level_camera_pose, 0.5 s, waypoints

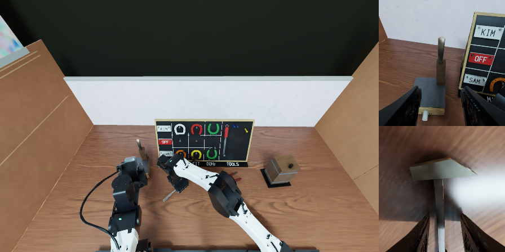R -70 834 348, 2 100 0, 66 -1 -75, 34. L -245 601 344, -19 27 94, 98 0 20, 41. Camera 849, -1 72 70, 100 2 0
R483709337502600500566499425034 L439650336481527594598500520041

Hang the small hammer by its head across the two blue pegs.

R482709338502600501567499426034 L441652321479515597598501521042
